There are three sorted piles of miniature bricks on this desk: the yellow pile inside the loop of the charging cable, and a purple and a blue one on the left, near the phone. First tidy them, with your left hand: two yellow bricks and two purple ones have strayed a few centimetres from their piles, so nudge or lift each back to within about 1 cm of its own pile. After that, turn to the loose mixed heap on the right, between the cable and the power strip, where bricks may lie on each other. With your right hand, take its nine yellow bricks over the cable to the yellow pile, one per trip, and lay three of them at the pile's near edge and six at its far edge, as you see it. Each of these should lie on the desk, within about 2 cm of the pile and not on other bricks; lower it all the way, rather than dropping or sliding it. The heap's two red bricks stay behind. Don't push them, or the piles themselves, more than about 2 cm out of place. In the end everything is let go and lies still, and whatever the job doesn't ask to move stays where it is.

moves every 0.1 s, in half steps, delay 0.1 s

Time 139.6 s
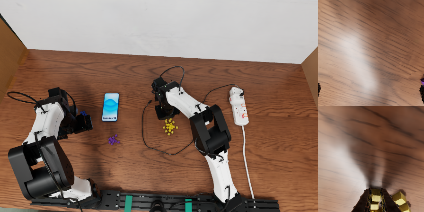C563 R514723343499600500596501527009 L419705318501600498595500532095

hold
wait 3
R496470508506500504500
R495440512512500507500
R494428510512500507500
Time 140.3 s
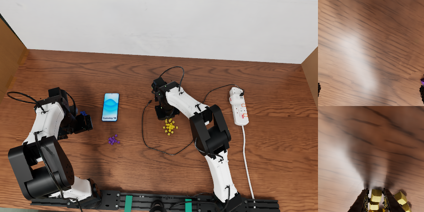C563 R515723342500600499596501527013 L419705318501600498595500532095

R496418508514500507500
R517416511516508509500
R537420512518516509500
R576436499514532507500
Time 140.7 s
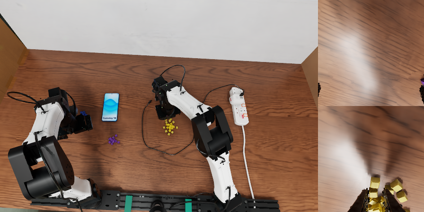C563 R516717341499600500596501527013 L419705318501600498595500532095

R610452495512546505500
R640462490510558506500
R650462487510564506500
R659464483510570504500
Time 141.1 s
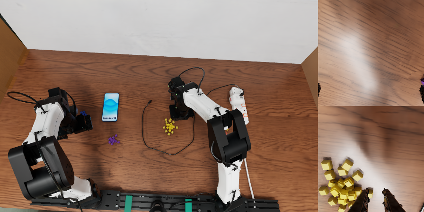C563 R536716338499600501600501503013 L419705318501600498595500532095

R663466481510572504500
R663468479510572504500
R661470479512570501500
R647470481512566501500
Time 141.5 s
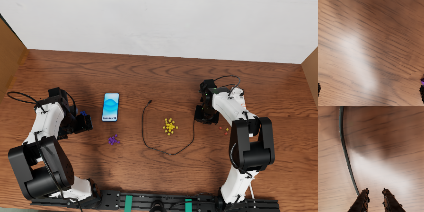C563 R563715333500600502594501466013 L419705318501600498595500532095

R637472482512562501500
R617486481508552502500
R601502477504546502500
R563504485504532500500
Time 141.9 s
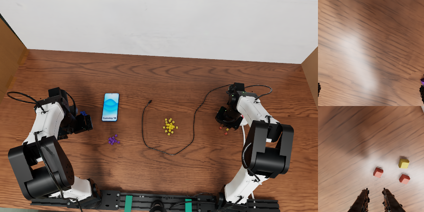C563 R584715329500600502580501440013 L419705318501600498595500532095

R538508490504522500500
R516512493502512502500
R512514491500510502500
R510510492500510502500
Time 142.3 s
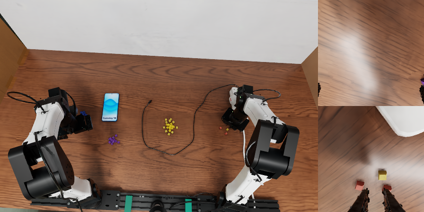C563 R587717329501600502577501436013 L419705318501600498595500532095

R510506494500508502500
R510502496502508502500
R510500496502508500500
R510496498504508500500
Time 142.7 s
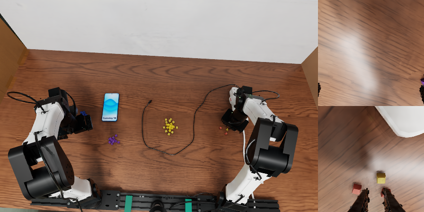C563 R587719328500600501577500436013 L419705318501600498595500532095

R510496498504508500500
R510496498504508500500
R508496496502508500500
R506494496502508500500
R504492498
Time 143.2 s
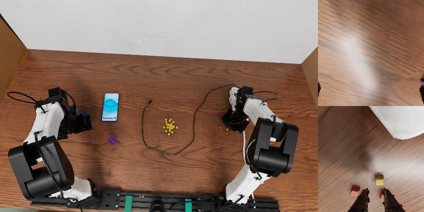C563 R588719328500600501575500434013 L419705318501600498595500532095

R502492500
R502490502
R500490504
R500490504
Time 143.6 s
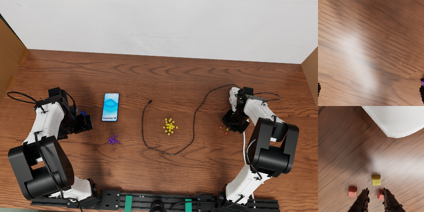C563 R588719327500600501574500433013 L419705318501600498595500532095

R500492504
R500494502
hold
hold
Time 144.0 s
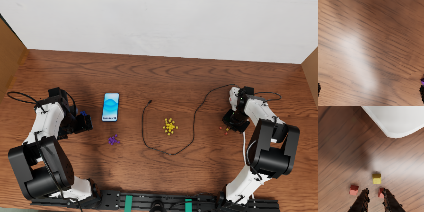C563 R588718328501600502574501433013 L419705318501600498595500532095

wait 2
R504506502500496498500
R508510506
R508514504
R506520500496496498500
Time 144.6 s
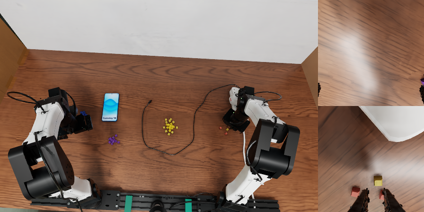C563 R589718329501600504574502432013 L419705318501600498595500532095

R504526498494496498500
R502532494492496498500
R502534492490496498500
R501538488488496501500
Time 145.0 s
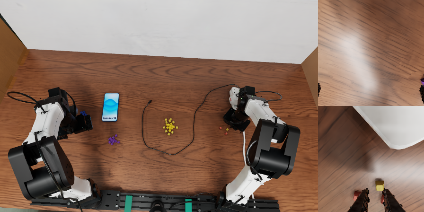C563 R589719330502600506574503432013 L419705318501600498595500532095

R501534488488496501500
R502528490490496500500
R502526490490496498500
R502524490490496498500
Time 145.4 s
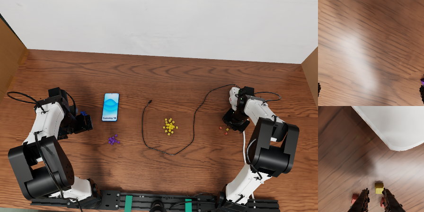C563 R589720330501600504574502432013 L419705318501600498595500532095

R502524490490496498500
R502524490490496498500
R502520492492496498500
R502510496
hold
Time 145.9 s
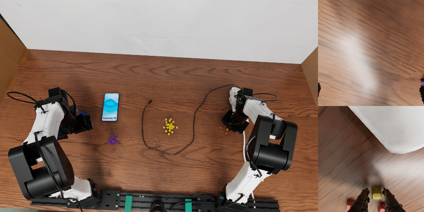C563 R589723328501600501574499433013 L419705318501600498595500532095

hold
hold
hold
hold
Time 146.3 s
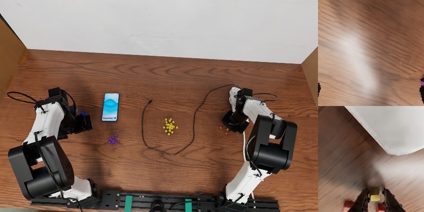C563 R590723328502600500575499433013 L419705318501600498595500532095

R498498502500500500493
R498498502502500500493
hold
hold
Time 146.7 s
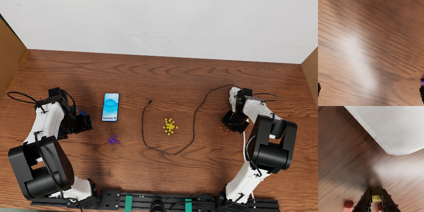C563 R590723328502600500575499433007 L419705318501600498595500532095

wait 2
R500472508508500500500
R503446514516500497500
R500434510516500497500
R498428506516498497500
R475434521516500497500
R454436540518500499500
